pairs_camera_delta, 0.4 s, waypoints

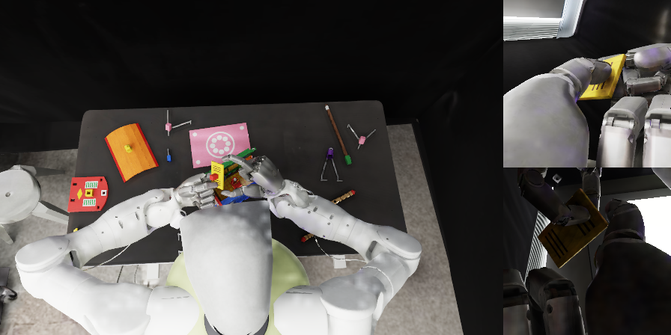R -72 21 956, -100 -6 0, -5 93 37, 88, tips -54 -43 203, -52 -143 201, -20 -74 103, 1 -77 96, 20 -84 87. L -93 42 954, 72 -6 -70, 66 -26 70, 2, tips -39 87 192, -38 97 192, -20 74 102, 0 76 96, 18 82 86. Camera 1217, 1 -33 -94

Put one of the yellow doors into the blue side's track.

R: position x=+28 y=-1 z=+1 rotation rx=+0.9 ry=+3.3 rz=-1.2 grip=+3 thumb thumb_x=+0 thumb_y=+0 thumb_z=+0 index index_x=+0 index_y=+0 index_z=+0 middle middle_x=+0 middle_y=+0 middle_z=+0 | L: position x=+0 y=+0 z=+0 grip=-2 thumb thumb_x=+0 thumb_y=-1 thumb_z=+0 index index_x=+0 index_y=+1 index_z=+0 middle middle_x=+0 middle_y=+0 middle_z=+0
